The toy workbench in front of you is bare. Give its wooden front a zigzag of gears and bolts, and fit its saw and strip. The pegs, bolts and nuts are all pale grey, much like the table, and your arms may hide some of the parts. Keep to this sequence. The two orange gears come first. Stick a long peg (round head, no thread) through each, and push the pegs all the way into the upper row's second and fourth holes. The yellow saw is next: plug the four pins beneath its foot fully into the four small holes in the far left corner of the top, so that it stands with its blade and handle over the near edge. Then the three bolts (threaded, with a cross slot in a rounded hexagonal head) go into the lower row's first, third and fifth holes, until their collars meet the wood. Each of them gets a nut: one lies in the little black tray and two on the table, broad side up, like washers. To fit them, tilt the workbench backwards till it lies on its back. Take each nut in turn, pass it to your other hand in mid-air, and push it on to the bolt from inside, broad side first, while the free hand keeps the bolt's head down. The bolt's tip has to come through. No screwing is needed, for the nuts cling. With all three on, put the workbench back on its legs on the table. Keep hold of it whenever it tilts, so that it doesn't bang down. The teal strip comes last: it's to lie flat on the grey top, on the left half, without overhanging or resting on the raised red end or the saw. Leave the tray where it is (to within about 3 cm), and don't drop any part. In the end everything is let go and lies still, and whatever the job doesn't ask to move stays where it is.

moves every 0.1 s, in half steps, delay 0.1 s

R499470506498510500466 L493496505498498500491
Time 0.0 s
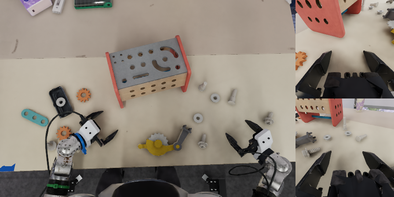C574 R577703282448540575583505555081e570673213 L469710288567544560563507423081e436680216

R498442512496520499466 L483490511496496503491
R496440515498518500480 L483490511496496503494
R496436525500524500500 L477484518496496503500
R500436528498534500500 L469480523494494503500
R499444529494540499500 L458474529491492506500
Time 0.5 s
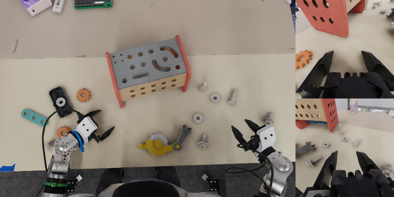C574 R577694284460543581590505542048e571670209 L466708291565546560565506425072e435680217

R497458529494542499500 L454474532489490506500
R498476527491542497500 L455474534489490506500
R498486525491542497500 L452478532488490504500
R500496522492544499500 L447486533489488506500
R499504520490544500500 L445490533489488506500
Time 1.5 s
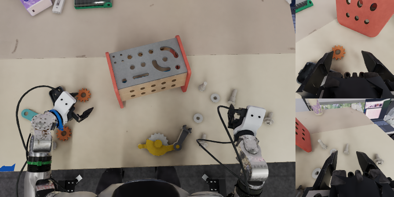C574 R575692297517553583597504477048e565681221 L447703306553561559575500434072e428673233

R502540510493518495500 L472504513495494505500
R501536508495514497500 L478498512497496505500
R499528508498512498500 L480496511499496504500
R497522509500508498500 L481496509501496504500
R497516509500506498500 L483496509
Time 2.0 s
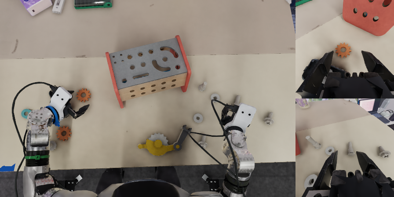C574 R576699298527556578594502466048e559685223 L444704307550564558577498436072e428672236

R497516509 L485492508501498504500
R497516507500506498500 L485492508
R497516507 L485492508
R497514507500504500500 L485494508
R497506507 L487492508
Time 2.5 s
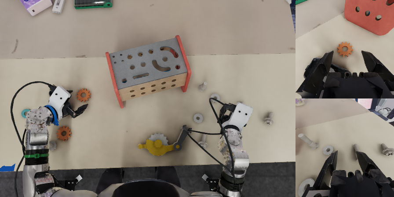C574 R576703299531556576592501462048e558686224 L442704308550564558577498436072e428672236

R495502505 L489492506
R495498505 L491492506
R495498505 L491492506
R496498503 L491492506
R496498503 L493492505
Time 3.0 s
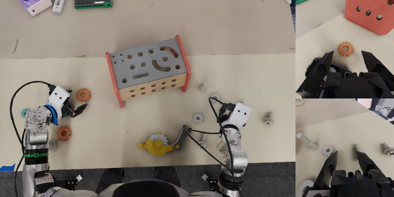C574 R576703300531557576592501462048e557686224 L442704308550564558577499436072e428671237

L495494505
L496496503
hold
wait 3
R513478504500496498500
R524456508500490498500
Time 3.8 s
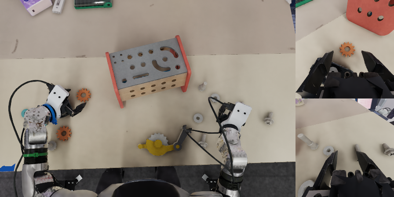C574 R576703300531556577592500462048e558686224 L441703308549564559577500436072e428671237

R528472483498486500500
R522498460498488502500
R516514451499492504500
R515500467504492501500
R514498475504494499500
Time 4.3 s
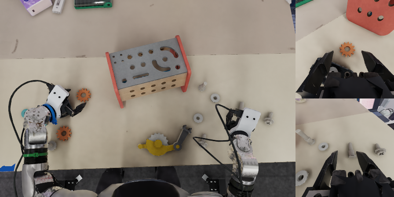C574 R580701294525558577595500469048e562682218 L441703308549564559577500436072e428671237

R513500480
R513500482
R511502482
R511504482
R512504484502500500500
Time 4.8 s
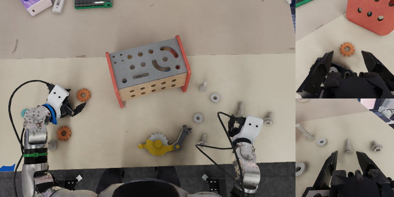C574 R581702289523557579596501472048e562680212 L441703308549564559577500436072e428671237

R512504484
R510504486
R511502490
R509500492
R509502494
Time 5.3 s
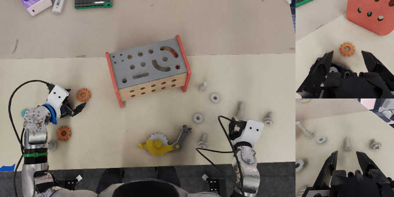C574 R582703288522556580596501473048e562680209 L441703308549564559577500436072e428671237

R509502494
R509502494
R507500495
R504500497
hold
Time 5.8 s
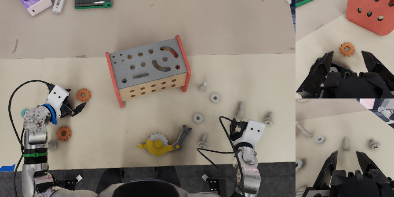C574 R583703287523556579596501472048e562680209 L441703308549564559577500436072e428671237

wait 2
R503512508500498498500 L505512505500498502500
R505520517 L510522511
R505524521 L512528514
R503518520 L512530510
R502514514 L509524507
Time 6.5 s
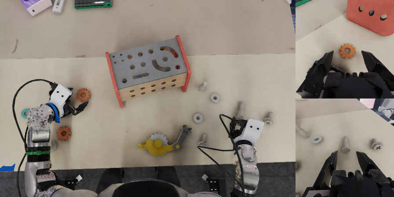C574 R584706290523556579596500472048e562680211 L443706311548564560577501437072e429672239

R500512514 L509520505
R502510514 L507520505
R502510514 L509520507
R502510514 L509520507
R500508512 L509518505
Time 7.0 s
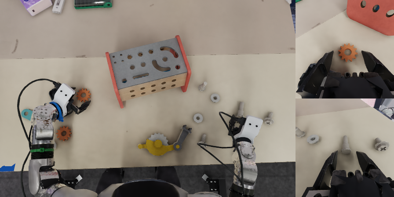C574 R585709292523557579596500472048e562681213 L444709312548564560577501437072e431673240

R499504508 L506514501
R499500506 L504510499
R497496507 L504506499
R497496505 L504506499
R497496505 L504506499
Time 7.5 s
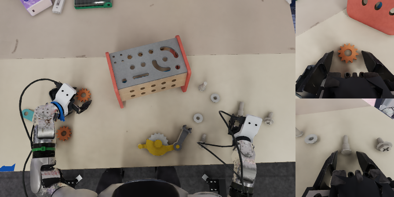C574 R585710292523557579596500472048e562681214 L444710312548565559577501437072e431674241

R497496505 L506506499
R499496504 L504504499
R498498502
hold
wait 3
R500498500500500500460 L500500500498500500460
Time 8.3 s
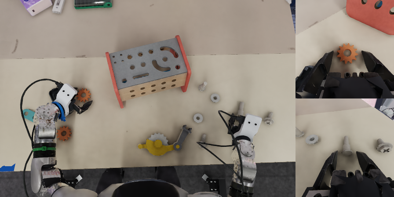C574 R584710293523556579596500472048e562681214 L445711312548565559577500437072e432674241

R500500500500500502460 L500500500500500500460
R500500500498500500466 L500500500500500500460
R500500500498500502476 L500500498500500500460
R502502500498500500476 L500502498500500500460
R502502498500500500476 L500500498500500500460
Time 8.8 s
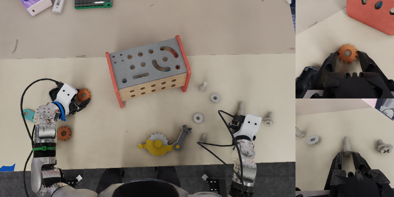C574 R584710293523557579596500473025e562681214 L445711312548565559577500437051e432674241

L498500500
hold
hold
hold
R500482500 L500480500
R498464500 L500460498498500498490
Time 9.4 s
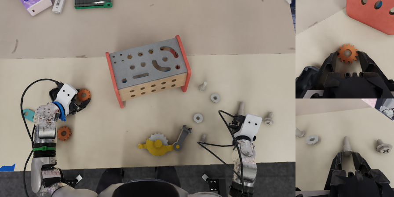C574 R585709293523557579596499473024e563681214 L445710312548565559578500437051e431673241

R471450497499488508490 L514440484494504485490
R442446493499476516490 L527430467487506470490
R421456490498468523490 L535434456481506458490
R413468490498464525490 L537440454479506457490
R411474488498462527490 L537444452479508455490
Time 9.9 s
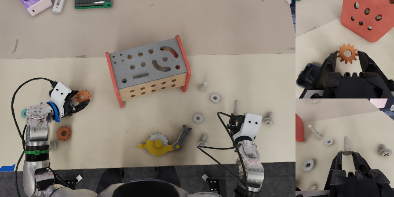C574 R574700292504559581599510488024e565678214 L449698306561561551574480436051e428670239

R413474488498462525490 L537446452481508456490
R413474486498462525490 L537448454479508457490
R413474486498462525490 L540450457479508457490
R411474486498462527490 L543454463479506457490
R411474486498462527490 L547456466479506457490
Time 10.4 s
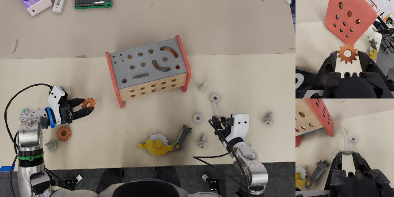C574 R557695289474558577596526513024e567677214 L456689297578548541562452438051e427670237

R411474486496462525490 L554462469479508455490
R410476484496460525490 L556466473479508455490
R408476482496460527490 L560468480481508455490
R410478480494460527490 L561472486481508456490
R410476482496460525490e512490526 L565478492479508459490
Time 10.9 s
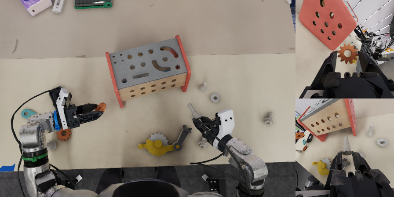C574 R539689287444551565583542537024e569676219 L467682292591525532539426445051e430673238

R412478480494460525490e513490528 L568482495479508457490
R410476482494462527490 L569486499477508457490
R412474484497464529490 L567488501479508459490e535522515
R441484487495476519490 L546492499485506472490e515508508
R449488486495478517490 L544490497488508474490
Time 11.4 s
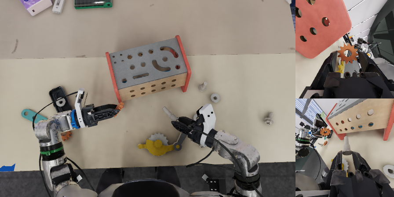C574 R520684284420540544560556557024e570676227 L482679293597500526512410458051e440680243

R451486488497478517490 L546490499488508474490
R449486488497478517490 L547492501488508474490
R460490490496482513490e499498520 L536492498491506481490
R467492495496486511490e501496518 L528494498494506485490
R471490499497490509490 L526492496496506486490e498498500
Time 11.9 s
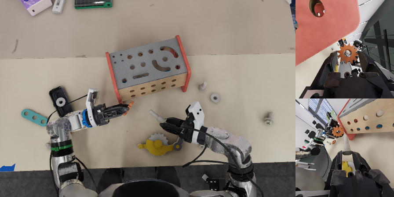C574 R512682282412534533547561563024e568677232 L489679293596489524498407464051e443682244

R474488500499492508490 L522492497496506486490e494496501
R476492502499494506490 L522490497496504486490
R478492502499494506490 L520492497494504487490
R478492503499494506490 L520492497496504488490
R478492502499494506490 L517494495496504488490
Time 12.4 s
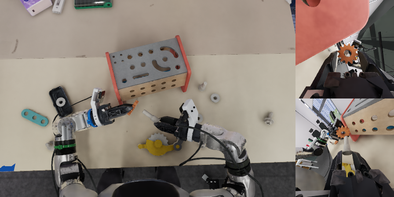C574 R508681283410532529543563565024e568677235 L492678294596483524492406467051e444682244

R482492501499496506490 L515492495498504490490
R490494500 L512492496499504494490e494496501
R494494499 L509494494499504496490e490494502
R494494501 L507494495499504496490
R494494501 L507494495499504494490
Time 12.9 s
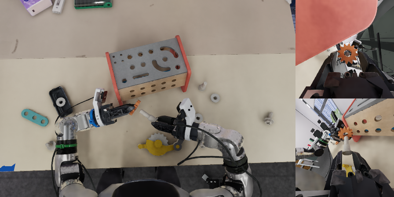C574 R506681283409531528542563565024e567678236 L493678294595482523490406468051e444682244

R494494501 L505496495
R496494499 L504494497
R498496498 L504494497
hold
hold
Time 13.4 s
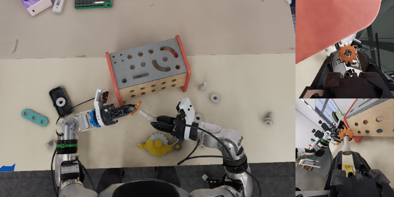C574 R506680283409530527540564565024e567678237 L494678293595480522487406469051e444682244

hold
hold
R493496505498500498490
R485494510
R478498514
R474504516
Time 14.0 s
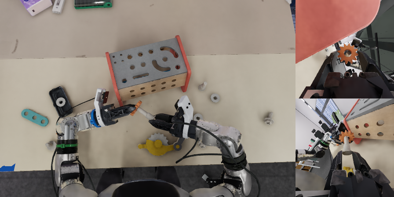C574 R504679285409530528541564565024e566678240 L494677293595479522487406468051e444682244

R480502511
R483502511
R483502511
R482500513
R487502508
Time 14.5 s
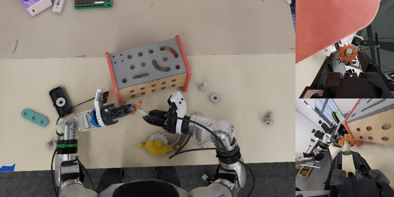C574 R499678287409530527540564565024e563679244 L494677293595479522487406468051e444682244

R491502506
R493502505
R491500508
R491500508
R491500509
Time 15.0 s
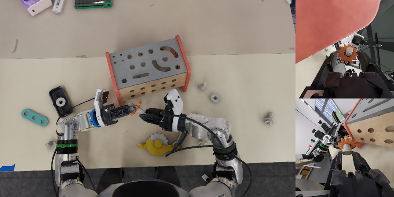C574 R497679289409530527540565565024e561679246 L494677293595479522487406468051e444682244

R489500510
R491498508
R495498505
hold
hold
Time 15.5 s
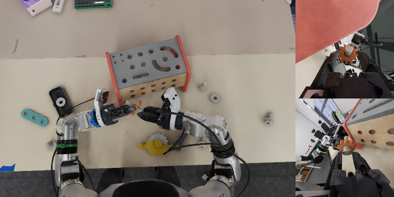C574 R496679290409531527541565565024e560679247 L494677293595479522487406468051e444682244

hold
L500502502500500500521
L500502502500500500521
L498502500500500500518
hold
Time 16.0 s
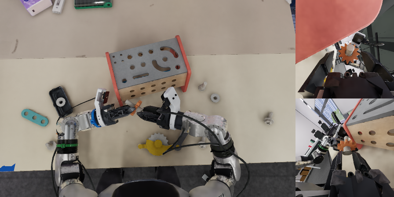C574 R496678290409530527541564565024e560679248 L494678293596480522487406468070e444682244

hold
hold
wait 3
L475506494
L447512488
L432500482502498512500
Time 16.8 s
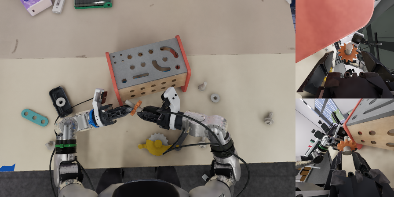C574 R496678290409530527541564565024e560679247 L490678292595480522487406468071e441681243

L430482481503498522500
L455476483505500517500
R502502500502506500490 L463464486507500521500
R502504502504510497490 L461458484507500529500e451452488
R505502503508516499490 L450462482510498539500e440434481
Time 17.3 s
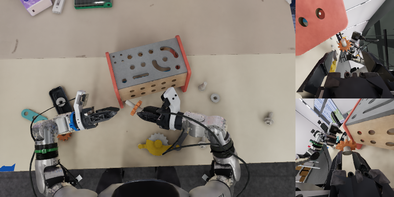C574 R496679290410531529543564564024e560680246 L477675289597498523507407465071e432674240

R507500507510522498490 L452472479510500539500
R509502507512526498490 L456488481510500539500
R509500509514528498490 L450494482511498541500
R509500509514530496490 L447502484511496543500
R509500509512530496490 L445508485511496543500e470434464
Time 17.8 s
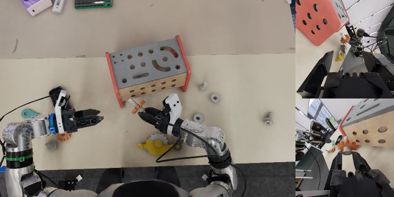C574 R497680291417530547555558560024e558684240 L466672285593528525536417459071e422660235

R509498507507530495490 L445512487511496545500e474432464
R509500507503530495490 L445512488513498544500
R508500501495528497490 L452512490515500540500
R508502499489526498490 L442514491517498544500
R507500495484522499490 L442516491516496546500
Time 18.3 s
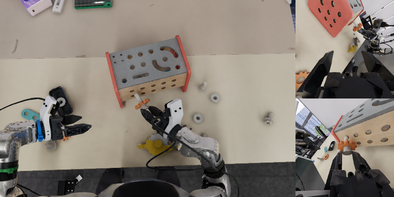C574 R500680293432533566571555545024e554687236 L455677280579555528561435455071e418650228

R505500491480520499490 L440516493517496546500
R502496489478518502490 L441518495518498548500
R500496490476518502490 L437524496518498550500
R500498490476516502490 L437530496516498550500
R500500488476516502490 L437538496518496550500
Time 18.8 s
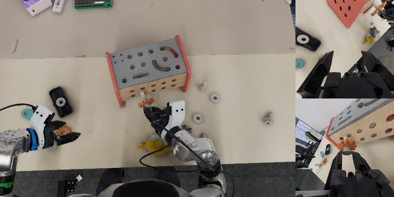C574 R502679293444542571577558526024e552687238 L444683277559574532577460451071e418647221

R498502490478514502490 L439546498515496544500
R497500492482510503490 L447546498514496538500
R497502494486506502490e510492515 L453542499511496533500
R497504494490504502490e520490509 L465534497508496523500
R496504499492502501490 L471528499507498519500
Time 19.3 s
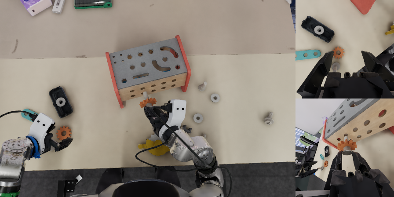C574 R503679293451551571579561510024e550687242 L434694275536584540586487450071e419649215

R492502501 L473526498505498517500
R495504505 L475524498505498515500
R496508503 L477520498502496514500
R494506503496500499490e515490508 L479516497502496512500
R494504503e518488509 L481514497502496510500
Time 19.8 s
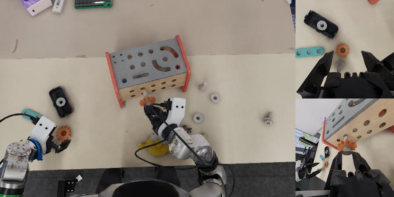C574 R502679294451552570578562509024e552685244 L431699275529586542586495450071e419651214

R496504503 L481516497504498510500
R496506503 L481516497504498510500
R498506502 L482510499501496508500
R498504500 L486506498501496506500
L486502498501496506500
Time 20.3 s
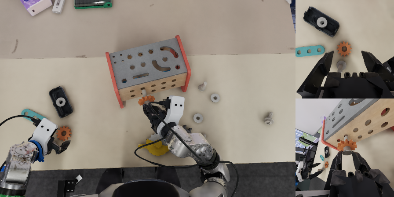C574 R502679295451553569578562508025e553684245 L430701274527587542586498449071e420652213

L486500500501496506500
L488500500
L488500500
L490498500
L494498501
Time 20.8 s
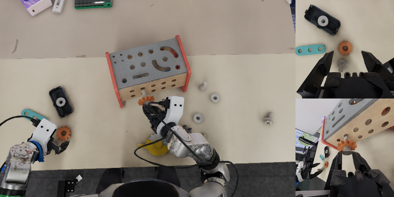C574 R501679295451553569578562508025e553684245 L429701274525587543587500450071e420652213

hold
hold
hold
hold
R501502504
R501502506502502500490
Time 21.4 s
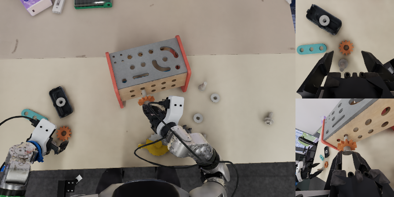C574 R501679295451553569578562508025e553684245 L429701274524587543587501451071e420652212

R499504508
R499502508
R497502507
R497500505
R497500505
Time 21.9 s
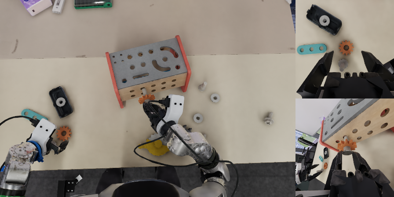C574 R502680296452553570578562507025e553684245 L429701274524587543587501451071e420652213

R495500507
R495500507
R495500507e507494507
R497498505e507494505
hold
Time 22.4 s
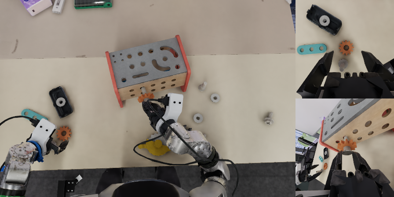C574 R501680297452552570578561508025e553684246 L429701274524587543587501451071e420652213

hold
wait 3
R500498498
R501498494
R501498492
R500496490500502502490
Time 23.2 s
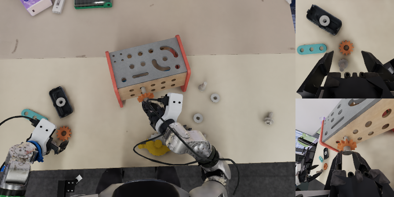C574 R501680297452553570579561508025e554683246 L429701274524587543587501451071e420652213

R501498492
R499498494
hold
hold
hold
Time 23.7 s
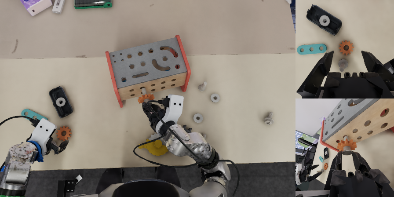C574 R501680296452552571578562507025e554684246 L429701274524587543587501451071e420652213

R498500500
R499502504
R497502505
R497502507
R497502507
R499500506
R497500507
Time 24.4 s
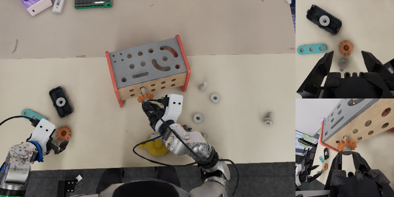C574 R501680297453552571578562507025e553684246 L429701274524587543587501451071e420652213

R497500507
R499500506
hold
hold
hold
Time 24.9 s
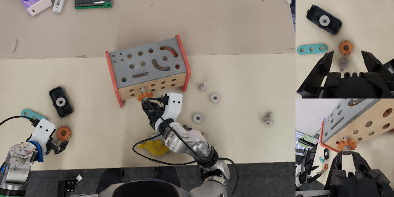C574 R501680298452552571578562507025e553684246 L429701274524587543587501451071e420652213

hold
R497500509500498500490
R496502515
R495504521
R495506521
R495506519
R496504513
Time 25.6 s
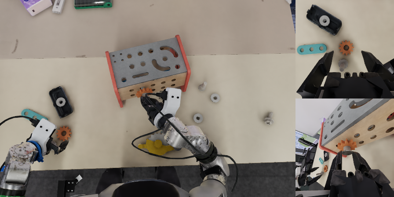C574 R500681302452552570578562507025e553683249 L429701274524587543587501451071e420652213

R496504513
R496504515
R496504513
R498502511
R497502509e484506501
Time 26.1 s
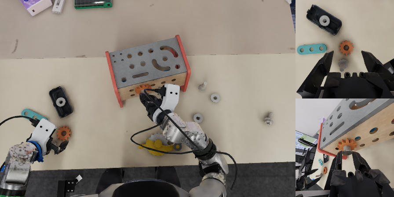C574 R499682305452552570578562507025e552682250 L429701274524587543587501451071e420652213

R497502507e486508498
R501502504
R502502502
hold
hold
